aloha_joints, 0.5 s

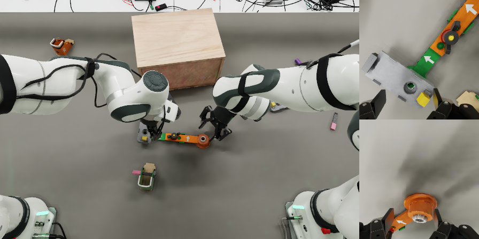R joints 39 17 2 -138 59 143 46, 304 -139 38, -30 44 -85, -83 -56 1, 67. L joints -29 21 -27 -123 19 132 -9, 314 96 82, 0 16 -99, -86 -50 -8, 76. Camera -60 -3 1028, 40 -3 -92, -3 -100 2
[-0.505, 0.358, -0.465, -2.141, 0.336, 2.305, -0.165, 0.85, 0.686, 0.296, 0.030, -2.401, 1.033, 2.499, 0.806, 0.75]

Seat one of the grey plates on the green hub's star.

[-0.592, 0.315, -0.381, -2.169, 0.300, 2.306, -0.796, 0.85, 0.671, 0.080, -0.061, -2.516, 0.771, 2.461, 1.041, 0.86]
